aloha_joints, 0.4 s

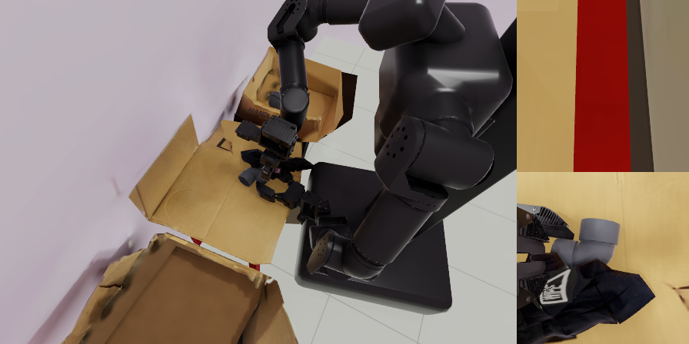R joints -76 -15 113 -112 -155 -33 -74, 301 29 163, 10 -7 -99, -30 -95 3, 9. L joints -19 29 -97 -66 -156 49 -51, 324 17 113, 89 -44 -10, 44 90 1, 58. Camera 231 543 1031, 11 -51 -86, -98 -21 0
[-0.324, 0.500, -1.698, -1.145, -2.721, 0.856, -0.893, 0.71, -1.334, -0.267, 1.980, -1.952, -2.711, -0.581, -1.291, 0.11]

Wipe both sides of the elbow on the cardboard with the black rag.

[-0.325, 0.501, -1.695, -1.143, -2.718, 0.862, -0.890, 0.20, -1.367, -0.328, 1.961, -1.861, -2.750, -0.439, -1.243, 0.00]
